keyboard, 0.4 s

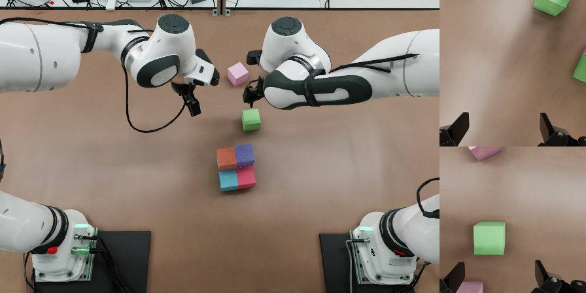R 149 868 496, -1 100 -1, 99 1 15, 89. L -110 848 481, -1 100 -3, 48 -3 -88, 89. Camera 1022, 0 93 36, 100 0 0

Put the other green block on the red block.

R> a11 f16 s4 L> a20 w14 q2
